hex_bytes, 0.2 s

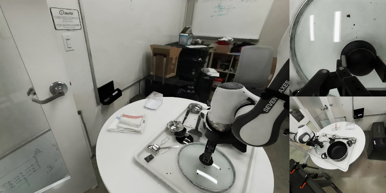R 285 527 422, 0 100 0, -58 0 -82, 45. Camera 593, 0 48 88, 100 -1 0

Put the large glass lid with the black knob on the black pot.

804804797800800800F1A
